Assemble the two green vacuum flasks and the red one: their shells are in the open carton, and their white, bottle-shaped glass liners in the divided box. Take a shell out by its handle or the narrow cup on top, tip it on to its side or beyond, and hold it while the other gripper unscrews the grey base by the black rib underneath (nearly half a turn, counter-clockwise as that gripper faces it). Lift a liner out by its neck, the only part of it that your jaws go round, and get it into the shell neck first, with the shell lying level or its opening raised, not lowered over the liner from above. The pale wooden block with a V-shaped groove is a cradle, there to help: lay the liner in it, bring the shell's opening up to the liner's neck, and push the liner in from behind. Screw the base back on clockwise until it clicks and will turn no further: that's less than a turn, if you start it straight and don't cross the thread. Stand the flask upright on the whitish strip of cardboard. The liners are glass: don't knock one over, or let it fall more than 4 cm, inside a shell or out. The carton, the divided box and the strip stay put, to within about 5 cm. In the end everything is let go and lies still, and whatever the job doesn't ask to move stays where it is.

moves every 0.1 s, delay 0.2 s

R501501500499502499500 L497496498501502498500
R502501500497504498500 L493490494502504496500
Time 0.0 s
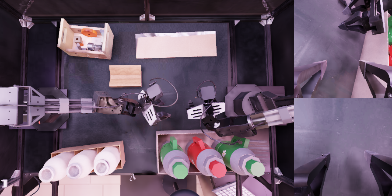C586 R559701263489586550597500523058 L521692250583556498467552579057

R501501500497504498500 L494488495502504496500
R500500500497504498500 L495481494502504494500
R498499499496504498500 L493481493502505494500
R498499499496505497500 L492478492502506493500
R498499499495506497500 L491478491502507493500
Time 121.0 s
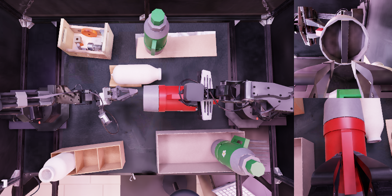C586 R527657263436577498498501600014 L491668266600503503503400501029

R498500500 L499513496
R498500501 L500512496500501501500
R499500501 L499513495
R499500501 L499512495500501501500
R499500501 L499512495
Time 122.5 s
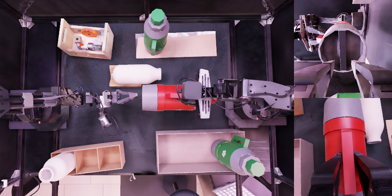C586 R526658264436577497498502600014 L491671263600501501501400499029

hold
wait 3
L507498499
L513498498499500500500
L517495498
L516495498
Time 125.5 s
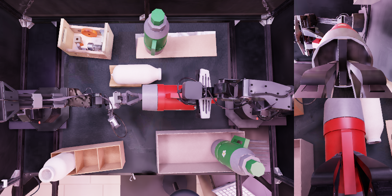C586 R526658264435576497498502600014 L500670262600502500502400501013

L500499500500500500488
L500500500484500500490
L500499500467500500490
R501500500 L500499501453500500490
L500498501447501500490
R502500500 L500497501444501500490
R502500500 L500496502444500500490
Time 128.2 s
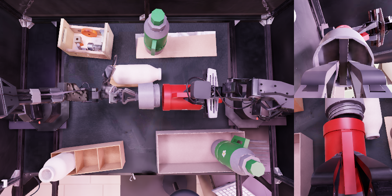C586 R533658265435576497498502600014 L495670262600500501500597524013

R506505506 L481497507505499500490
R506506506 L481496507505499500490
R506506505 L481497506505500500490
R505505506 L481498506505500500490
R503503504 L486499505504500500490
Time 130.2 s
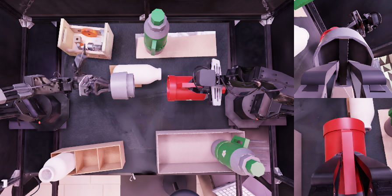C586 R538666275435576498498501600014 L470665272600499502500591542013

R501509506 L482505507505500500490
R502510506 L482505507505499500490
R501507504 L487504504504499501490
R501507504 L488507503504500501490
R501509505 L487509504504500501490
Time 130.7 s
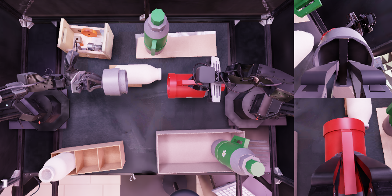C586 R538668278435576498498501600014 L464665275600499502500588547013

R501510505 L484510507505499501490
R501510506 L484511507505499501490
R500510506498500499490 L484511507505499501490
R500509505 L484511506504500501490
R501510505 L484511506504500501490
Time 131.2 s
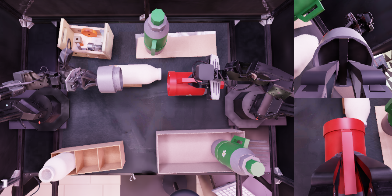C586 R539671281435576497497501600014 L458667279600499502500585553013

R501510506 L484511506504499501490
R501508503 L489509503
R500507503 L490510502503500501490
R500509504 L489512503503500500490
R501510505 L487513506504499500490
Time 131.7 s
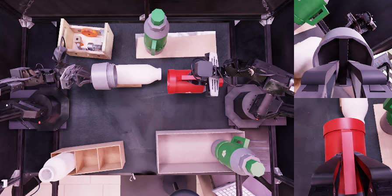C586 R539673283435576497497501600014 L453670281600499501500582558013

R501510505 L487513506503499500490
R501510505499500500490 L487513506504499500490
R500510505 L487513505504499500490
R500510505 L487512506504499500490
R500510505 L488511506504500500490
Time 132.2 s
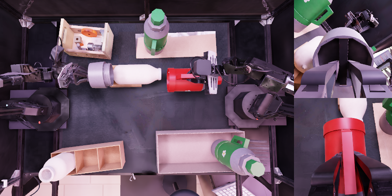C586 R539676285435576497496500600014 L448675284600500502499579562013

R500507502 L491508505503500500490
R501507502 L493508504503500500490
R500507502 L493509503503500500490
R500507503 L493509504503499499490
R500507503 L493509504503499499490
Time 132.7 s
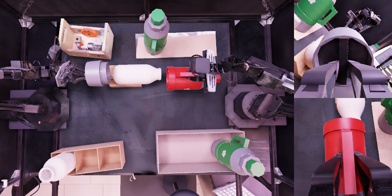C586 R538679287435576497496500600014 L444679286600500501499576565013

R501507503 L493508503
R501507501 L494507503502499500490
R501507501 L494506502502499500490
R500506501 L495506501503500499490
R500506501 L495506502
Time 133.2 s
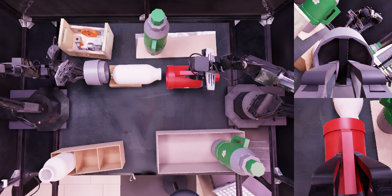C586 R538680289435576497496500600014 L442682288600500502499574567013

R501505501 L496505501
R501505500 L496504501
R501505500 L497504500502499500490
R500505500 L497503501
R500505499 L497503500
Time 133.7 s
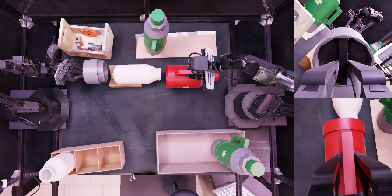C586 R538681290435576497497500600014 L441684289600500502499573568013

R501505500 L496504501502499500490
R501505500 L497504500
R501505500 L497504500502499500490
R501505500 L497504500
R501505500 L497504500502500499490
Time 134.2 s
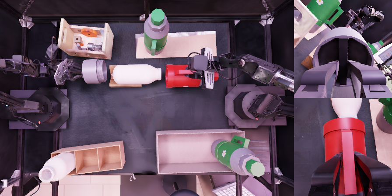C586 R538682290435576497496500600014 L440685290600500502499572569013

R500505499 L496505500
R500505499 L497504500502500499490
R501504499 L497502499
R501503499 L498501498
R501503498 L499500498
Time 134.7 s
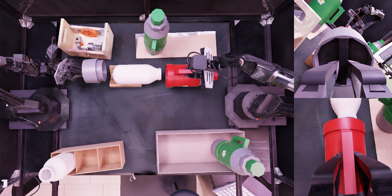C586 R538683291435576498497500600014 L439687290600500501499571570013

R501503498
R501503498 L499500498
R501502498 L499500498
hold
hold
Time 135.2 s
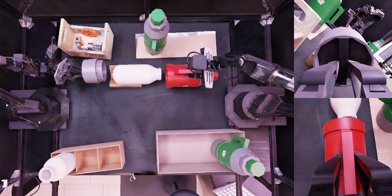C586 R538684291435576497497501600014 L439687291600500502499570571013

L500500498
hold
hold
L500500498
hold
hold
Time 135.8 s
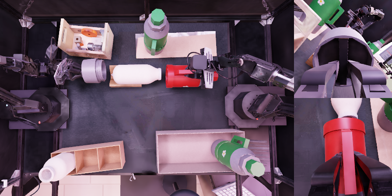C586 R538684290435576497497502600014 L438687290600499502499570571013

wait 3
R495502503 L504499500
R489504504501499500490 L508499500500501500490
R486504507 L511499498500503500490
R482501507502500502490 L512500497500504500490
R480499506503500502490 L512500499500503500490
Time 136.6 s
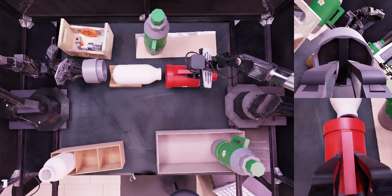C586 R536687292436577496498503600014 L441687290600499501500571571013

R479499505503499502490 L512500501501503499490
R481499504502499502490 L510500502
R481497504 L509500502
R480495502 L509500503
R479495500 L509500504
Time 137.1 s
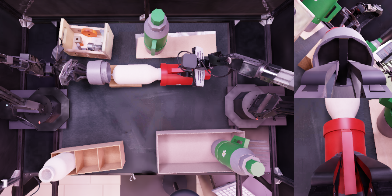C586 R530688294435576498498501600014 L445687289600498498503571570013

R482494500 L507499503
R482494501 L507500502
R481494501 L508499503
R479494501 L509500502
R483493501502499502490 L508500502
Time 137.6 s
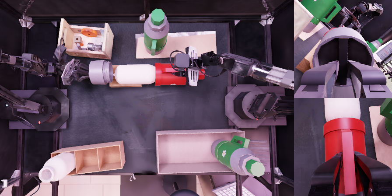C586 R524688294435576498498501600014 L447687289600498498503571571013

R484494500 L511500503
R483494500 L515500503
R481493500 L519500502
R482493500 L518500502
R484494500 L518500502
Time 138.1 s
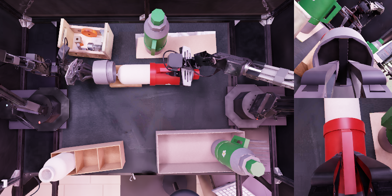C586 R518688294435576498498501600014 L451687289600498498503570571013

R485494499 L519500502
R485493500 L520499502
R486493500 L520499502
R488494499 L517499502
R490493499 L516499502
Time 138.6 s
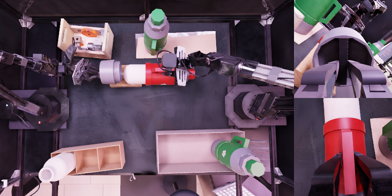C586 R514688294435576498498501600014 L458687289600499498502571571013

R493493499 L516499502
R494493499 L516498502
R494493498 L515498502
R495493498 L514498502
R496494499 L513498501
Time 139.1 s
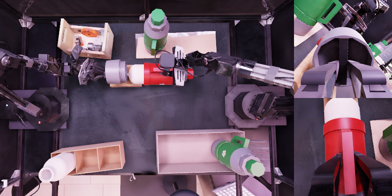C586 R513688294435576498498501600014 L463687290600499498502571571013

R496494500 L513497502
R497495501 L512498501
R498496501 L509498502
R499496500 L509498502
R500498501 L509497502
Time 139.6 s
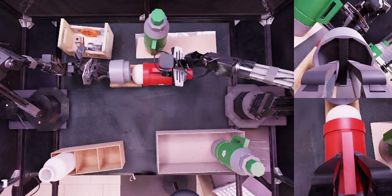C586 R512687293435576498497500600014 L466688290600499498502571571013

R500498500 L510497501
L510498501
L510497502
L509497501
L509497501
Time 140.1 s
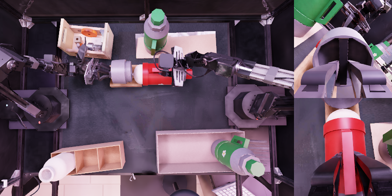C586 R511687293434575498497500600014 L468688290600499498502571571013

L510497501
L510497501
L510497501
L509497501
L509497501
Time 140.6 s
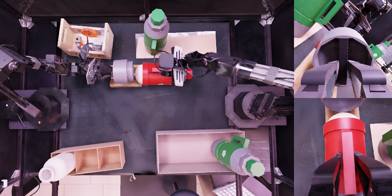C586 R511687293434575498497500600014 L470688290600499498502571571013

L509496501
L508496501
L507496501
L507496501
L507496501
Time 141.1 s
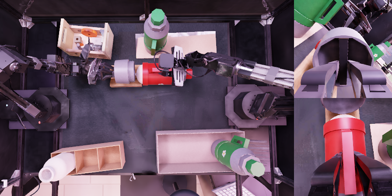C586 R512687293434575498497500600014 L471688290600499498502571571013

L507496501
L507496501
L507496501
L507496501
L507496501
L507496501
L506496500
L506496501
R503491500 L503489501
R507481500 L499481501
R509465493 L498470494496501499490
R509452488 L498465487491501499490
R505457489 L499473486491501499490
R501469490 L501482487494501499490
R499479493 L501488490495500500490
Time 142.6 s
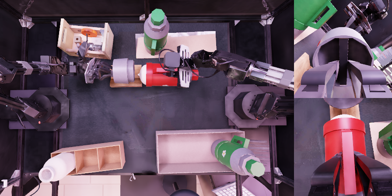C586 R516673289435576498498501600014 L471677287600498497503577563013

R498481494 L501488492495500500490
R497480494 L501488491494500500490
R498480493 L501489491495500499490
R498479493 L502489491495500499490
R498480493501500500490 L502489491494501499490
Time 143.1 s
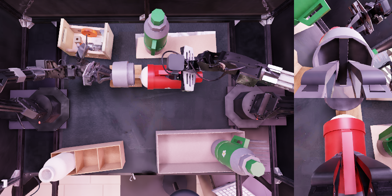C586 R517668286435576498497501600014 L472674283600498497503582557013

R497485496 L501492494496501500490
R497486496 L501492495497500500490
R497484496 L501491494496500500490
R497482495 L502490492496500499490
R497482495 L501491493496500499490
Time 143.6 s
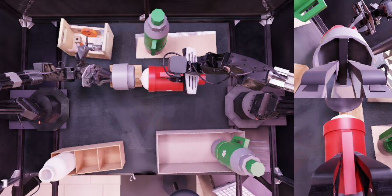C586 R518662283436577498498501600014 L472670280600498497503587550013

R497484495 L501492494496500499490
R497486496 L501492495496500500490
R497487496 L502493495497500500490
R496487497 L501493496497500499490
R497487498 L501494495
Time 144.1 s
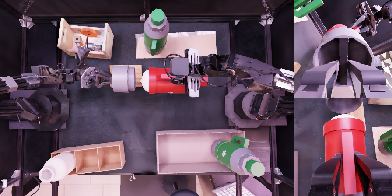C586 R518657280436577498498501600014 L473668278600497497504589545013

R496488498 L501494496498500500490
R497489498 L501494497498500500490
R496490499 L501495497
R496491499 L501495498498500499490
R496491499 L501496497
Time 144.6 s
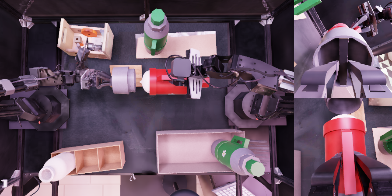C586 R519655279436577498497501600014 L473666277600497497504591542013

R496491499 L502496498498500499490
R496492499 L503495498
R496492499 L504496498
R496492499 L504495498499500500490
R497492500 L505495498
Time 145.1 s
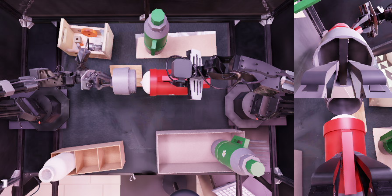C586 R519653278436577498498501600014 L474666275600497497504592540013

R496491500 L505494500499500499490
R496492500 L506493500
R496493499 L506493500
R496494500 L506493501
R496494501 L506494501
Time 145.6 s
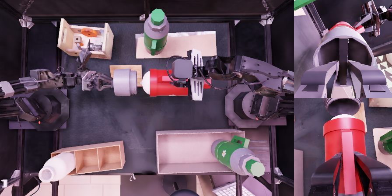C586 R519652278436577498497501600014 L475666274600498497503592538013

R496495501 L505494502
R496495501 L504495502
R496496501 L504495502
R497498501 L503495502
L503496502
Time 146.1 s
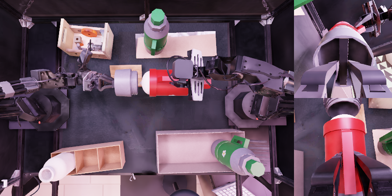C586 R518650278435576498497500600014 L475665274600498497503592538013

R499502500 L503496502
R499502500 L502498501
hold
hold
hold
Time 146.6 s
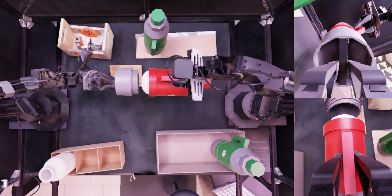C586 R518650278435576498497500600014 L476664275600497497504592539013

hold
L504500499499501500490
L507500498
L514500498
L519499499
L522499500
L522500500
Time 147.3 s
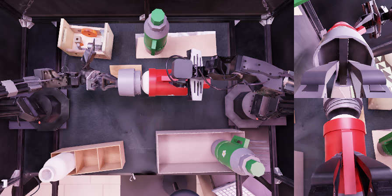C586 R518650278435576498497500600014 L481664274600497496504593537013

L514499500
L512498501
L512498502
L513499500
L511499500
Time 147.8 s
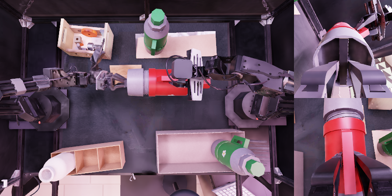C586 R518651278435576498497500600014 L488664274600497496504593537013

L506499500509500500490
L504499500517500500490
R498499498 L503498499522500500490
R498499498 L502497498524501499490
R498499497 L502497497524501499490
